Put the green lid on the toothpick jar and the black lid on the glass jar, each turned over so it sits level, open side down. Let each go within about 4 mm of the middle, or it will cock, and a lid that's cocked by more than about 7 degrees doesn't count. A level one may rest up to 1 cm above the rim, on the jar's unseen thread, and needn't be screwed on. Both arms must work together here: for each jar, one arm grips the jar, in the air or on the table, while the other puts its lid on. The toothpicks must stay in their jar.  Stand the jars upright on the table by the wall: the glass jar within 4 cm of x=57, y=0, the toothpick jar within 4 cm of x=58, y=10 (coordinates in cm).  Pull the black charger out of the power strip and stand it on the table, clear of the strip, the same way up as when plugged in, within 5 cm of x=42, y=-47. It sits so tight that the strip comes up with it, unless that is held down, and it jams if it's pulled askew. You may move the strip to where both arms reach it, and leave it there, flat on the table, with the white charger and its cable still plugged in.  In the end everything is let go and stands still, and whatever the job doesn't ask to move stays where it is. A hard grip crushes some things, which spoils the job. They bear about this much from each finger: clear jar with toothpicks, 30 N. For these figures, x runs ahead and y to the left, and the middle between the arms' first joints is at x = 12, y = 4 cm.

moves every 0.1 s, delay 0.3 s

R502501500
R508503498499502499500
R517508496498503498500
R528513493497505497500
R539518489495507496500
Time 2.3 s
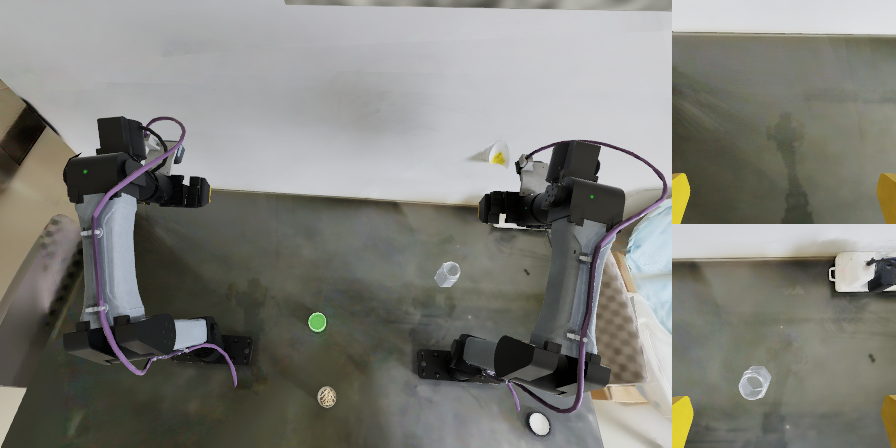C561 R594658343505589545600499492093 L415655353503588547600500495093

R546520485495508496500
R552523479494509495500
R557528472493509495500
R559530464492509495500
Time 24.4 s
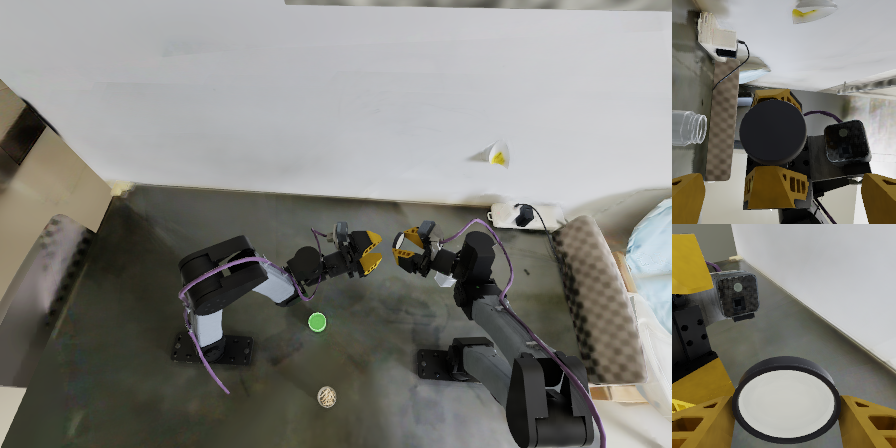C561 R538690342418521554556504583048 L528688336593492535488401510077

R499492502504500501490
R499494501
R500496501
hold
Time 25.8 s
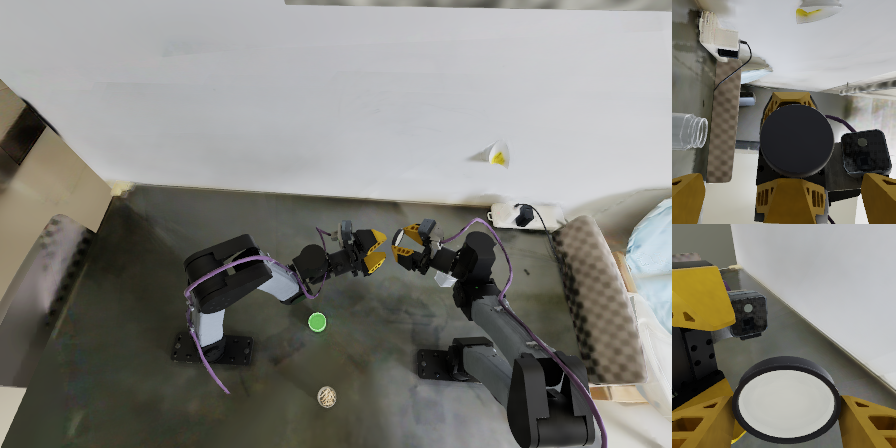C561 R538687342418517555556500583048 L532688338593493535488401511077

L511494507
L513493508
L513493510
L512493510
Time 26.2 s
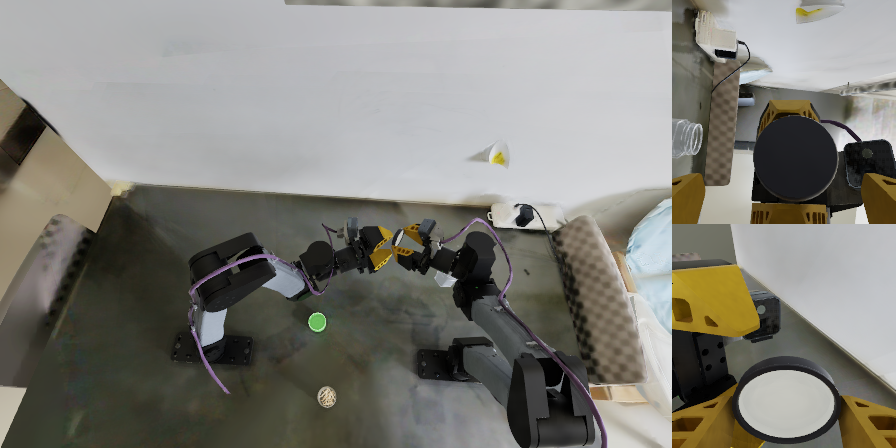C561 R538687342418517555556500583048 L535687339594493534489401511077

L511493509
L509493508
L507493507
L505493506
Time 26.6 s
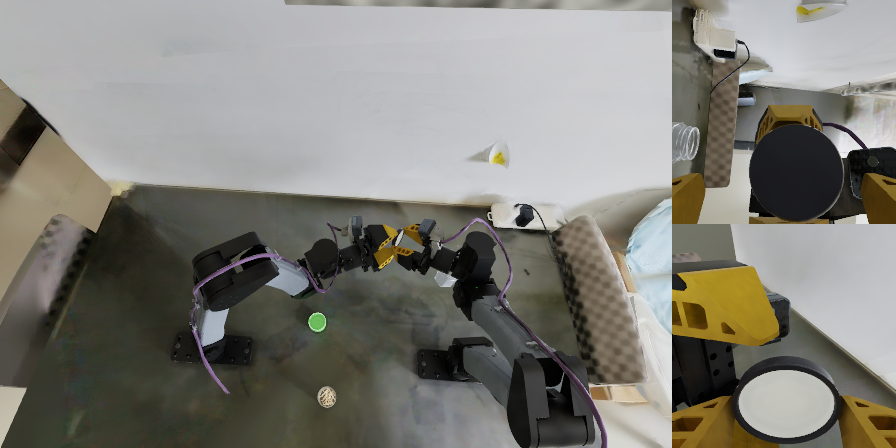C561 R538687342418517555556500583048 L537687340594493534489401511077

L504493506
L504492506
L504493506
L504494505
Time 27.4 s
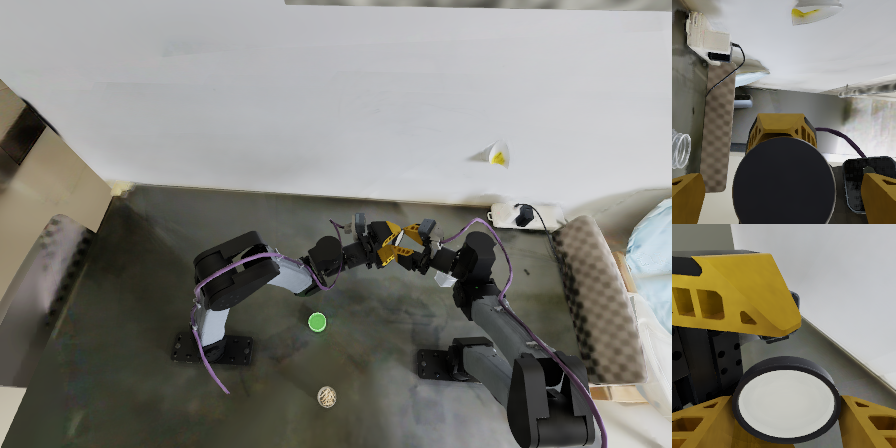C561 R538687342418517555556500583048 L539685342593492535488401510077

hold
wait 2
L500499500500500500464
L500499500500500500464
L500499500500500500481
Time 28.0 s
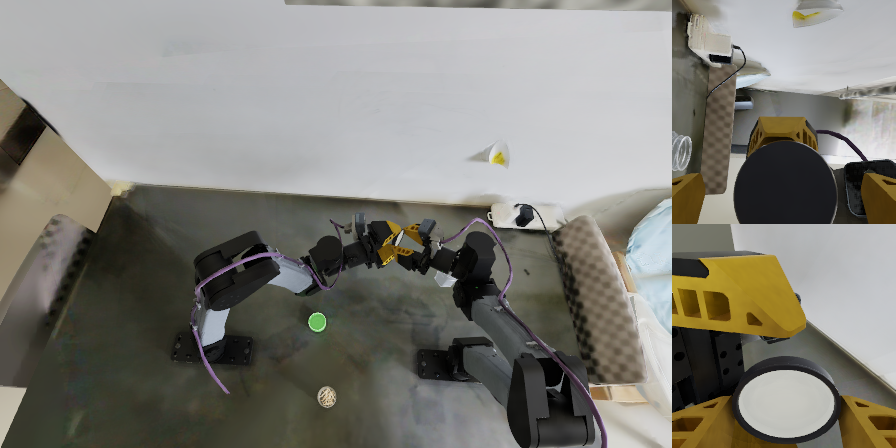C561 R538687342418517555556500583048 L539686342593493536488401511077

L500499499500500500493
L500499500500500500493
L500500500500500500493
hold
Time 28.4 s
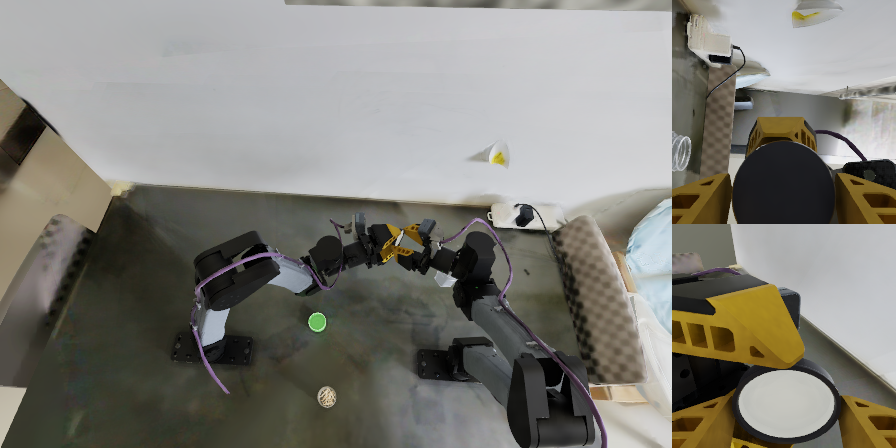C561 R538687342418518555556501583048 L539686342593493536488401511049

hold
R500499500500500500528
R500500500500500500528
R500499500500500500519
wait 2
L500498499
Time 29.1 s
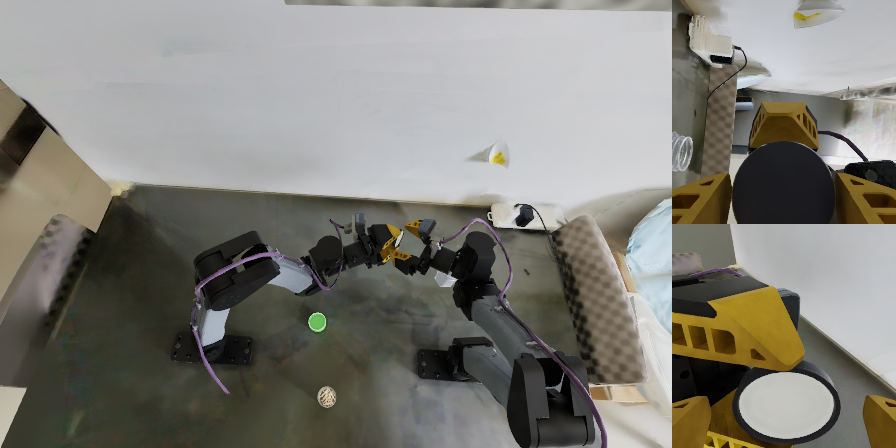C561 R538687342418518555556500583074 L539686342593493536489401511049

R509498494499500500513
R518496489499500500513
R525497483499500499507
R525501479
R523510478495498499500 L499499500506503503490
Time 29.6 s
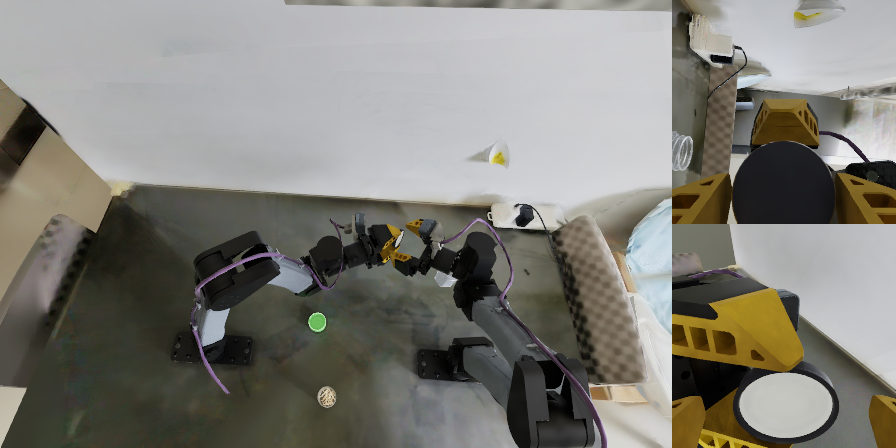C561 R540685342420517557558499582087 L539686342593493536489401511049

R522516479494498500500 L498499501513506507490
R521521480493499500500 L496500502518508510490
R521523481493500500500 L495499502521511511490
R520524481494501499500 L494498502523512511490
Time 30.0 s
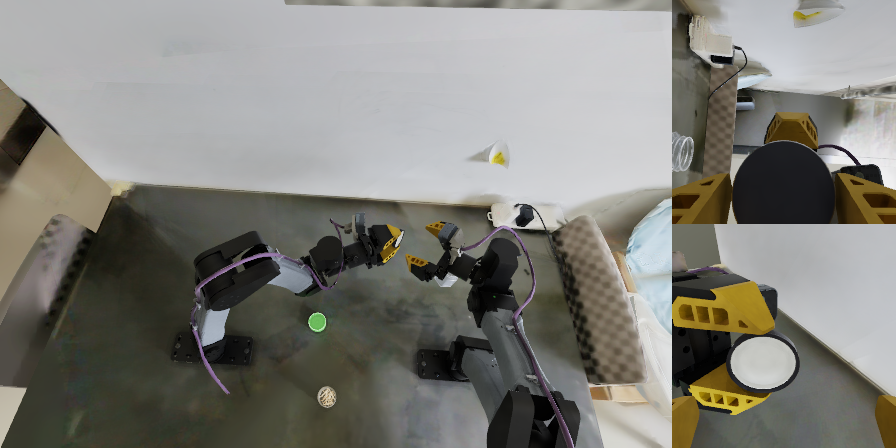C561 R551685338424518562563497578087 L540686341594493534491401507049

R520522481495501499500 L495496499524513511490
R519520481495501500500 L496494496524514511490
R519519482496501501500 L496493496524514511490
R518521481495502502500 L494490496525514511490
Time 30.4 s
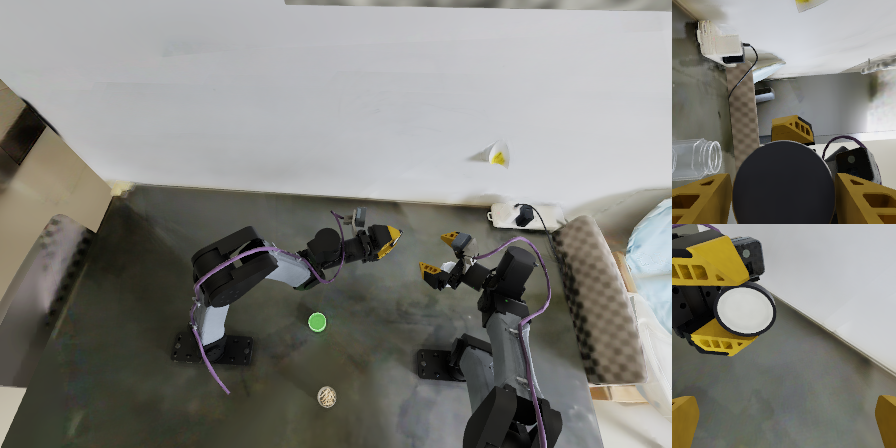C561 R560691335430524567569498573087 L538689343597498526501401487049

R517522481495502503500 L493487497525514511490
R516519481496502503500 L493486497525514510490
R515516482497502503500 L493488496525514510490
R515514482498502503500 L492491496525514511490
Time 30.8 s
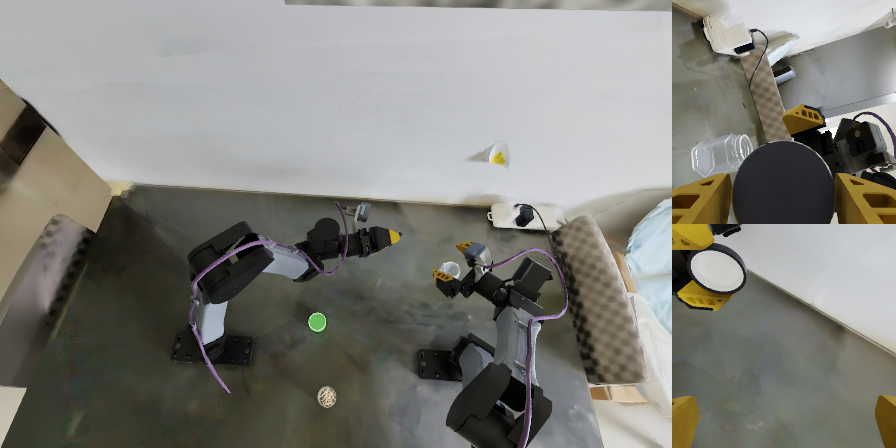C561 R571697332437530572575496567087 L538691343599506514510407466049

R514513482499503503500 L491493496524513511490
R506507486500501503500 L492491496518510508490
R503507487499501503500 L492491496516510507490
R502507489498501504500 L492491497514509506490
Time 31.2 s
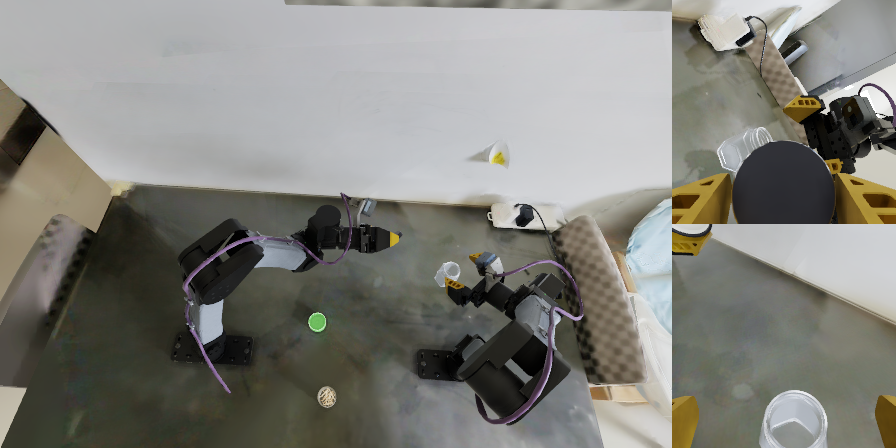C561 R580704328443534575579497561087 L537690344599514505514419443049

R506509489496503505500 L492490499513509505490
R503507490496502506500 L492488499511507504490
R497504492496501507500 L491487498514509505490
R493501493497500508500 L490487498518510507490
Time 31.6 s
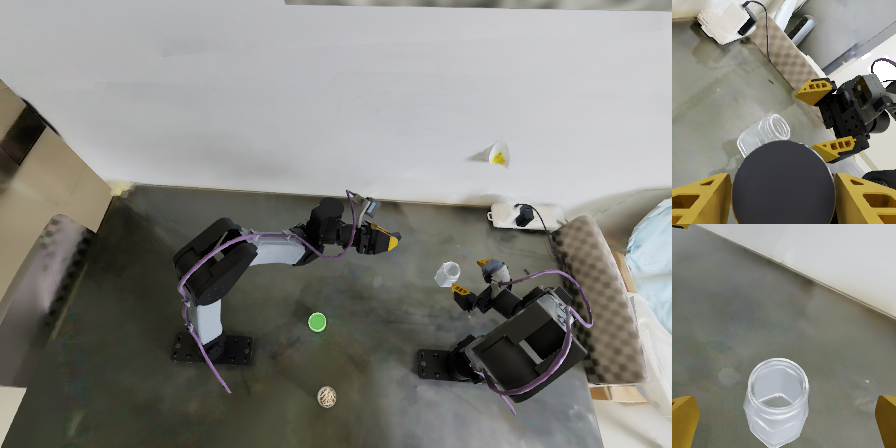C561 R584706326446535577580493559087 L536692343598521500515429431049

R491499494496500509500 L489486499521512508490
R491499494496501510500 L489488499522512509490
R491499495496501510500 L488491498522513510490
R491499495496501510500 L487493497522513511490
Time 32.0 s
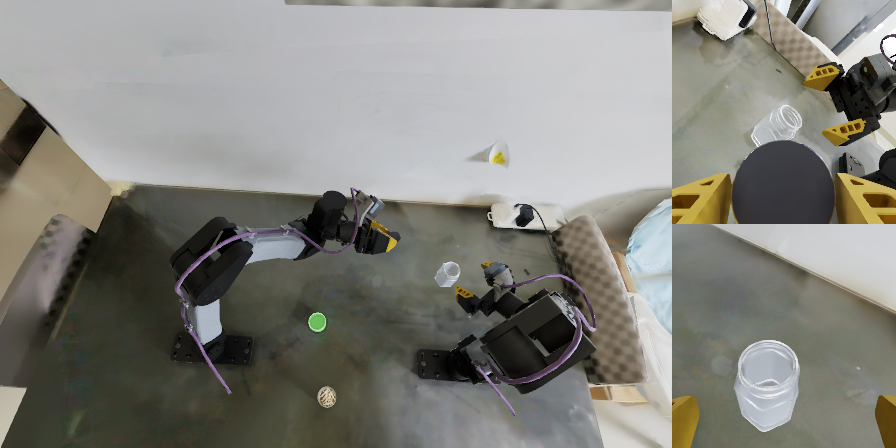C561 R586708325447537577580491559087 L536691344596527497514441420049

R492499495496501509500 L486494496522513512490
R493499496497501508500 L485493496522513512490
R494498497498501506500 L485493497522512512490
R496499498500500504500 L485493499522511512490
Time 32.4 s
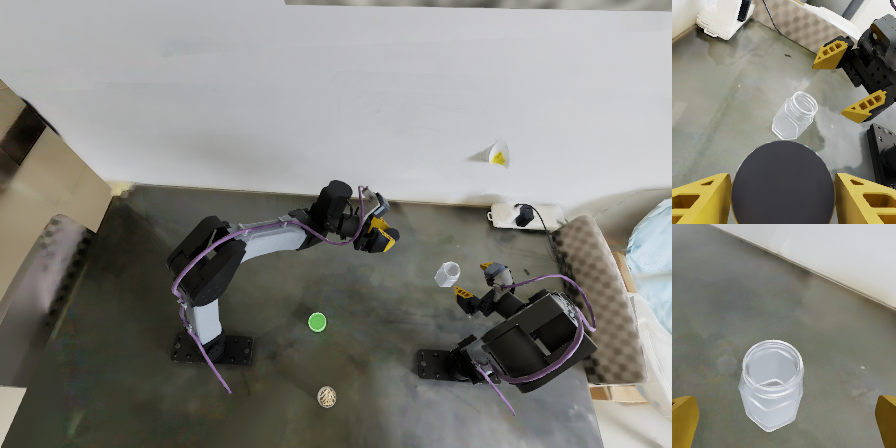C561 R585708325446536576580495559087 L535692345592538493509463408049

R497499499 L484494500522511512490
R498499500 L485494500522511512490
R499498501 L486495498515508509490
L488496497508504506490
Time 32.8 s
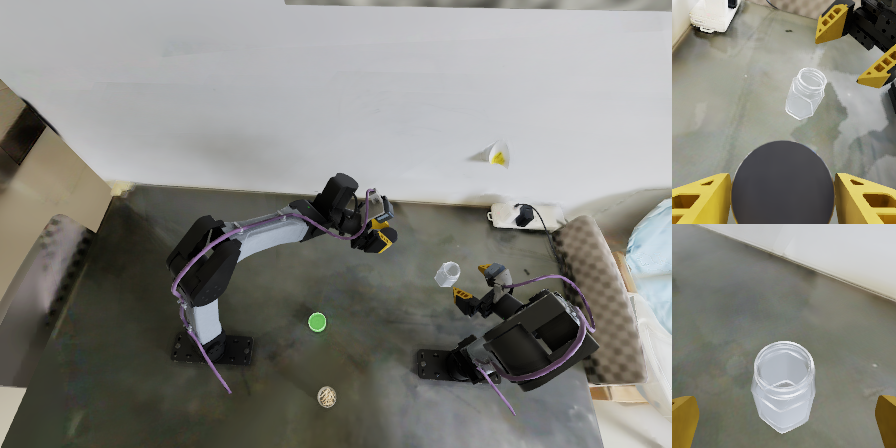C561 R584708324445536575581500559087 L533691345587549492500485401049

L489496497503502504490
L491493497
L492490498
L494489499
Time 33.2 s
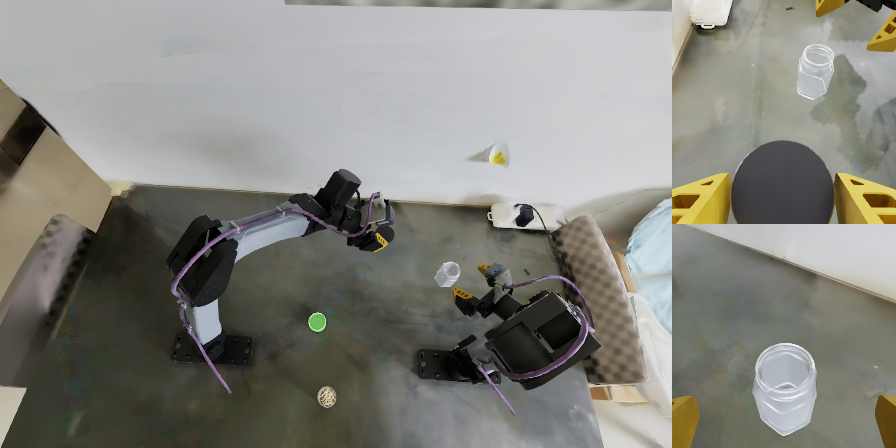C561 R584707324445534576581500559087 L532693346583556494494498400049

L496488498
L498488499
L498492500
L499497500
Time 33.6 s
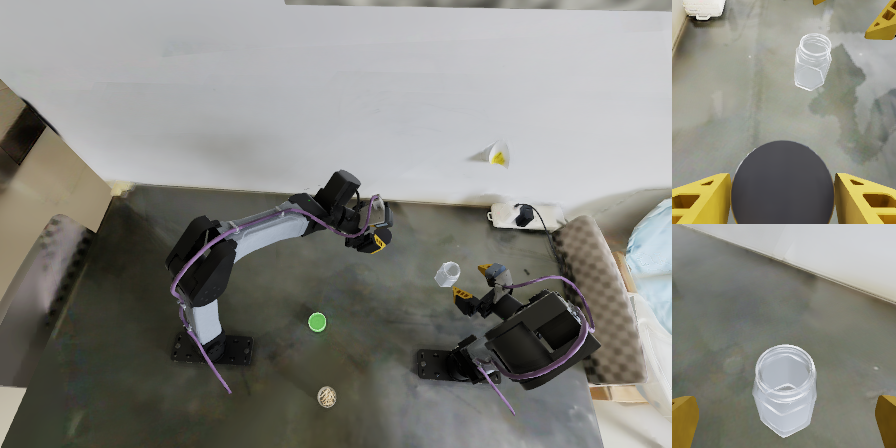C561 R583707324445534576581500559087 L530692345582557493493498400049

hold
L499502500
hold
hold
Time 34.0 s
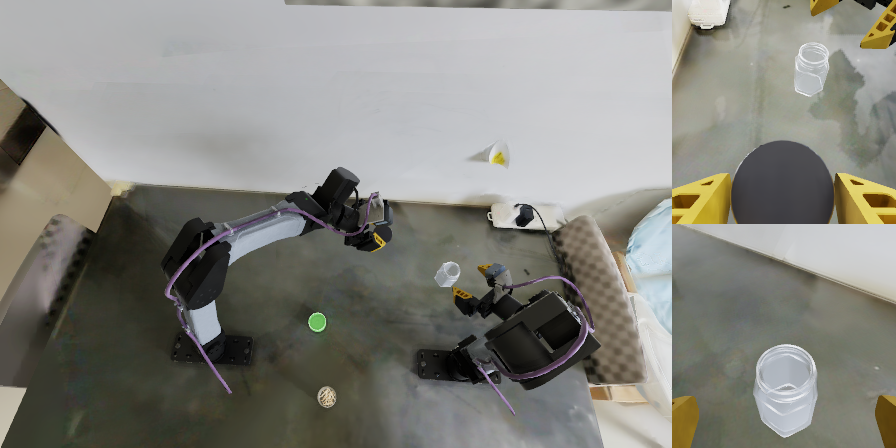C561 R583707324445534576581500559087 L530690345582556494493499400049

hold
L501502499
L501502499
L501502499
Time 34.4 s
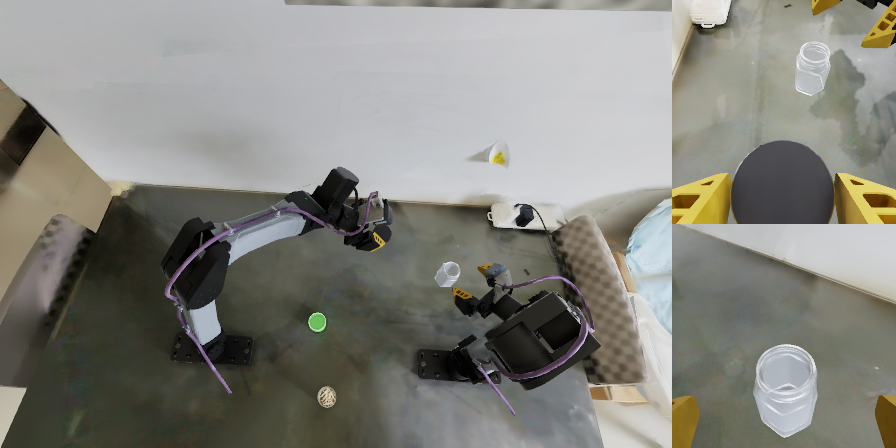C561 R583707324445534576581500559087 L530690345582556494493499400049

L501502499
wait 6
R496509505
R492518509
R490524514
R495524518
R503515518502503498500
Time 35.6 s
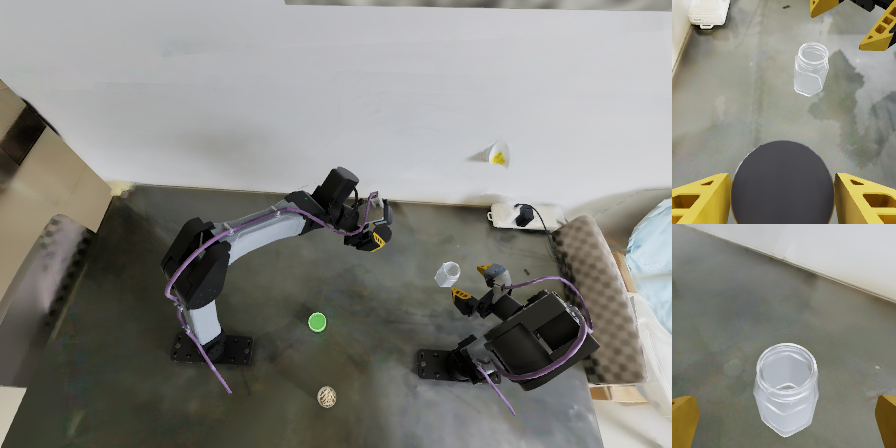C561 R581710324444534575580501560087 L530690345582556493493499400049

R507511519503504498500
R507508519503504497500
R504510516503502498500
R505506514502502498500
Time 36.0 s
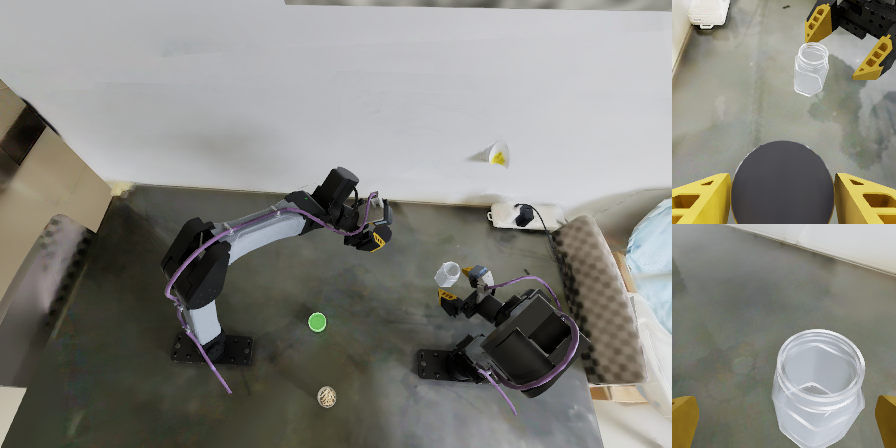C561 R577717327443535574580503560087 L530690345582556493493499400049

R507506513502502498500
R505507512502502498500
R502509510
R502509510
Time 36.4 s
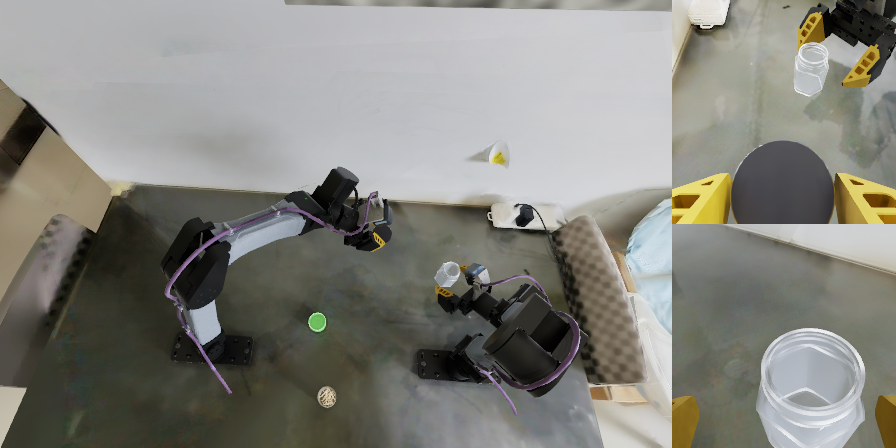C561 R577719329444534575581502559087 L530690345582556493493499400049

R504508511501502497500
R505507511501502497500
R506506510500502496500
R507504508500502496500 L500502500
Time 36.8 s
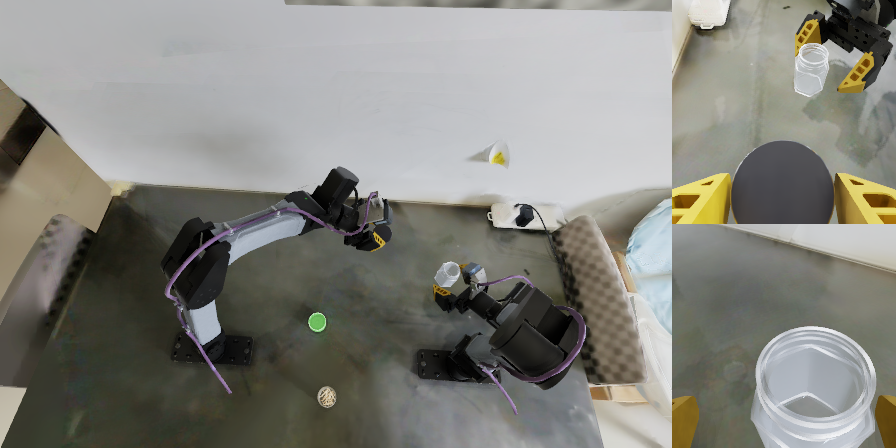C561 R575722330443533575580503559087 L530689345583556494493499400049

R507504507500502496500
R506504506499502497500
R506504505499502497500 L500502500
R505503504499501497500
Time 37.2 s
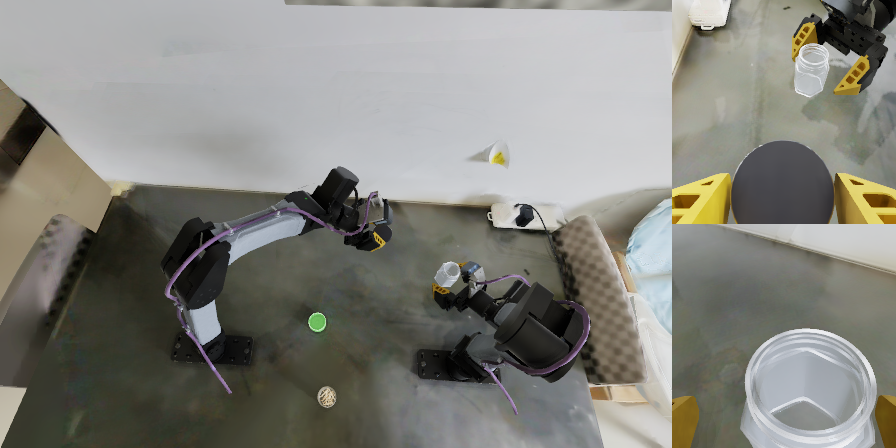C561 R575722332443532576580502559087 L530689345583556494493499400049

R504502503500501498481
R502501503500500499481
R502500503501500499489
R501499502
